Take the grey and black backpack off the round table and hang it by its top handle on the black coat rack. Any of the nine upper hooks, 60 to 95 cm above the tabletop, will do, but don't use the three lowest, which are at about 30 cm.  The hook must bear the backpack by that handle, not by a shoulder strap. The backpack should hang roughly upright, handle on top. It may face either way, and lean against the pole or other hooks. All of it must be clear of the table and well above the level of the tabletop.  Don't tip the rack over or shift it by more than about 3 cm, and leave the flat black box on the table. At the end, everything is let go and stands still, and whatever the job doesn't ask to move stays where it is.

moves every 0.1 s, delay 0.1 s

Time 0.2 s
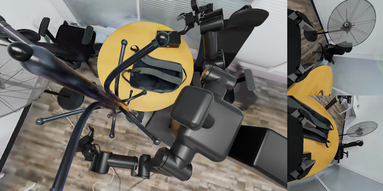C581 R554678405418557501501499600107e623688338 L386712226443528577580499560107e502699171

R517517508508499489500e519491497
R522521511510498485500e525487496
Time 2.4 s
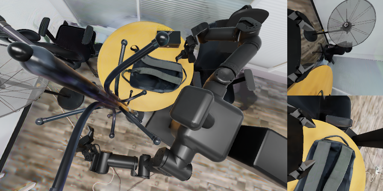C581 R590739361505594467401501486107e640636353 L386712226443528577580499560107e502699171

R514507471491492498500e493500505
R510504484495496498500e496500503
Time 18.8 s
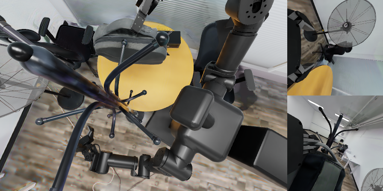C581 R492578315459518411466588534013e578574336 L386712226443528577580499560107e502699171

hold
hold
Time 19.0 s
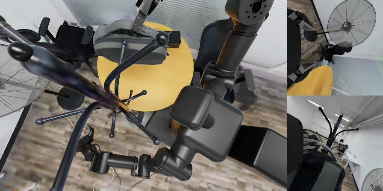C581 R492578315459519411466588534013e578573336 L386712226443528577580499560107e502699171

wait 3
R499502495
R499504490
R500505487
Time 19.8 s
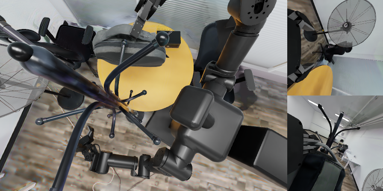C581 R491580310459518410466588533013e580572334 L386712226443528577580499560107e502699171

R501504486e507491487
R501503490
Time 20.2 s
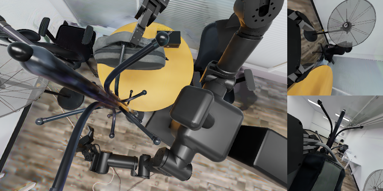C581 R491582306459518411466588534013e582570331 L386712226443528577580499560107e502699171

R500504485
R501504487
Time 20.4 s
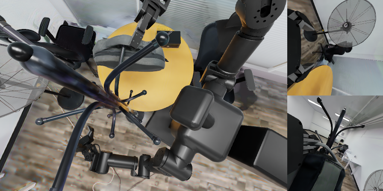C581 R490583303459518410466588533013e583569330 L386712226443528577580499560107e502699171

R501503491
R500503492500501501490
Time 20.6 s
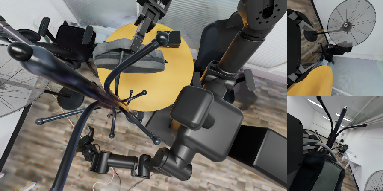C581 R490583301459518410466588533013e583568329 L386712226443528577580499560107e502699171

R498504492
R498504491
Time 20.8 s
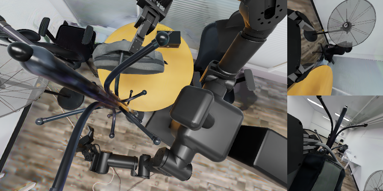C581 R490584299458518411465588533013e584568328 L386712226443528577580499560107e502699171

R499502494
R499502495499500500490
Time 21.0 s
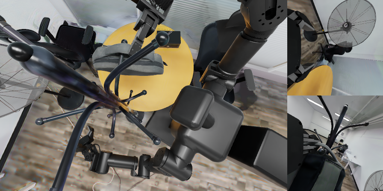C581 R489585298459518411466588533013e584567327 L386712226443528577580499560107e502699171

R499502495
R499503494
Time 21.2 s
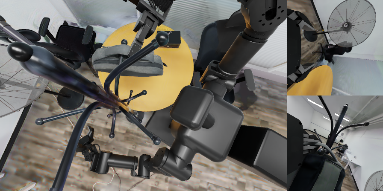C581 R489585297458517411466588533013e584567327 L386712226443528577580499560107e502699171

R499502494
R499501495
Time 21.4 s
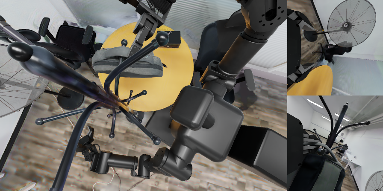C581 R489586296458517411466588533013e584567326 L386712226443528577580499560107e502699171

R499502496499500500490
R499502496498500500490
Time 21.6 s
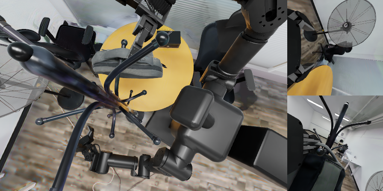C581 R488586295458516411465588532013e584567326 L386712226443528577580499560107e502699171

R499502496497500500490
R499502497
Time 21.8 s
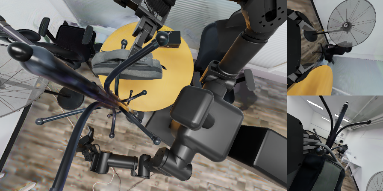C581 R488587294458515410465589530013e584567326 L386712226443528577580499560107e502699171

R499503497498500500490
R499503497497500500490
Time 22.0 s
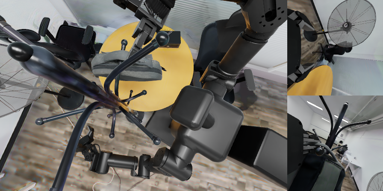C581 R488587293458514410465589529013e584567326 L386712226443528577580499560107e502699171

R499502497497500500490
R499503498497500500490
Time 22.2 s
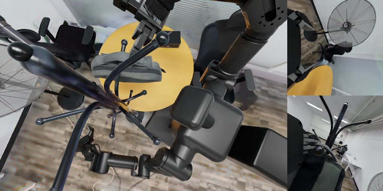C581 R487588292459512410465590528013e584567326 L386712226443528577580499560107e502699171

R499502498
R499503497497500500490
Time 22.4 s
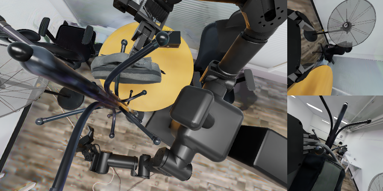C581 R487588292459510410465590526013e584567326 L386712226443528577580499560107e502699171

R499502498
hold
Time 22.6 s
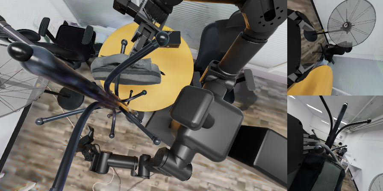C581 R487589291459509409465590525013e584567326 L386712226443528577580499560107e502699171

hold
hold
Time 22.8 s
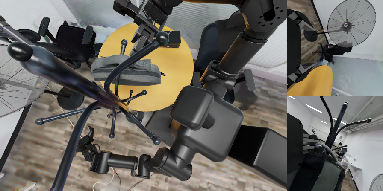C581 R487589291459509409465590525013e584567327 L386712226443528577580499560107e502699171

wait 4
R500500500499500500514
R500500500499500500513
R500500500500500500511
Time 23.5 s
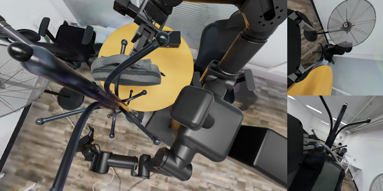C581 R487588291458508409465590524022e584567327 L386712226443528577580499560107e502699171

hold
hold
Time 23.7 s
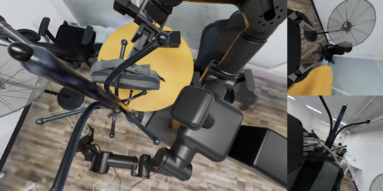C581 R487588291458508409465590524024e584567327 L386712226443528577580499560107e502699171

hold
hold
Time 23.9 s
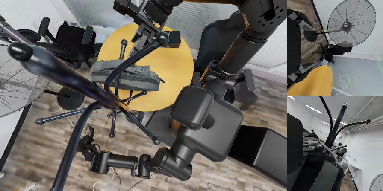C581 R487588291458508409465590524024e584567327 L386712226443528577580499560107e502699171

hold
R504498506e501502503
R512493522500498500500e505506513
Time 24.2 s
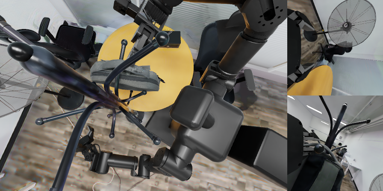C581 R487589292459509409465590525024e584568328 L386712226443528577580499560107e502699171

R521487543500498501500e510512523
R525487557e513516528
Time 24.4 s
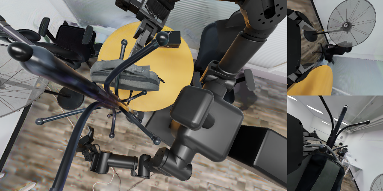C581 R492587300461510409465590525024e586569331 L386712226443528577580499560107e502699171

R523489556499502501500e513516526
R515493539e509512518
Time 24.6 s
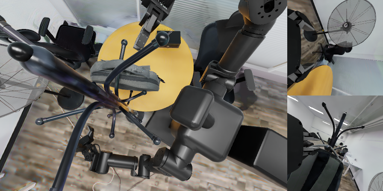C581 R497585312460510409465590525024e588572336 L386712226443528577580499560107e502699171

R506496517e504505508
R501498503
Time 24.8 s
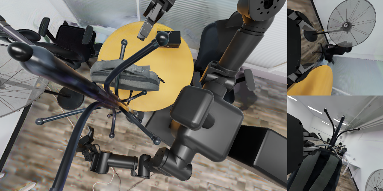C581 R498584316459509409465590525024e589574338 L386712226443528577580499560107e502699171

hold
hold
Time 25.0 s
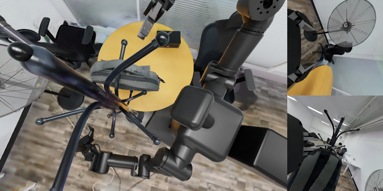C581 R498584316459509409465590525024e589574339 L386712226443528577580499560107e502699171

hold
hold
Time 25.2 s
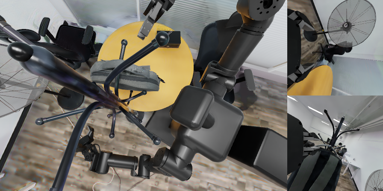C581 R498584316459509409465590525024e589574339 L386712226443528577580499560107e502699171

hold
hold
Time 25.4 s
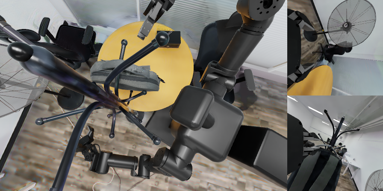C581 R498584316459509409465590524024e589574339 L386712226443528577580499560107e502699171

hold
hold
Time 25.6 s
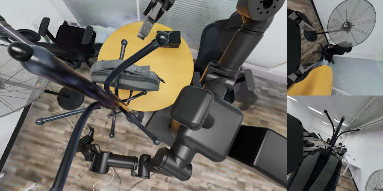C581 R498584316459509409465590524024e589574339 L386712226443528577580499560107e502699171

hold
hold
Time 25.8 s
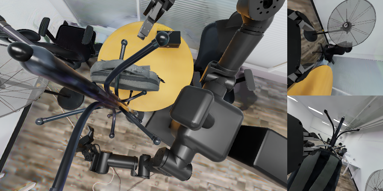C581 R498584316459509409465590524024e589574339 L386712226443528577580499560107e502699171

hold
hold
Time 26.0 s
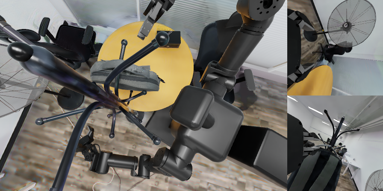C581 R498584316459509409465590524024e589574339 L386712226443528577580499560107e502699171

done
